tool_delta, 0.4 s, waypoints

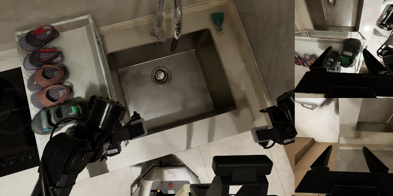R 427 655 8, 1 100 5, -30 -5 95, 87. L -79 579 -6, 11 98 18, 24 15 -96, 88. Camera 1054, 3 99 15, 100 -3 0

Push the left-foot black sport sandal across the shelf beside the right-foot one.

R500500500500500500501 L532500517504495501501
